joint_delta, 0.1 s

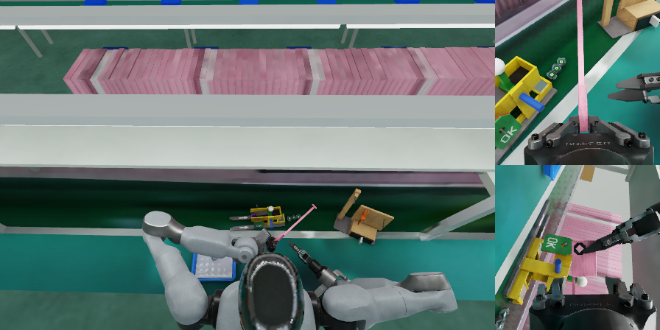R joints -16 15 -97 114 -47 -31 52, 315 -141 155, 70 71 -2, -16 19 97, 56. L joints -5 -52 73 -131 -106 26 -55, 332 -75 155, 40 -49 -78, -77 -64 0, 12. Camera -81 37 1383, 57 3 -82, 2 -100 -2

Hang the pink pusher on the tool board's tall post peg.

R481495523496491503497501 L497492501505495497496488
